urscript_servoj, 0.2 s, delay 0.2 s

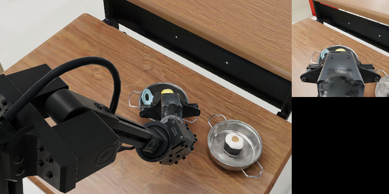R joints -12 14 41 110 47 -145, 360 40 93, 69 56 -46, 63 -78 1, 22. Camera 26 -165 610, 49 37 -79, 61 -80 0
servoj([-0.2011, 0.2433, 0.7163, 1.9162, 0.8244, -2.5348])
rq_move(147)

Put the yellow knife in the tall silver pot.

servoj([-0.2028, 0.2897, 0.7341, 1.9599, 0.8412, -2.6059])
rq_move(84)
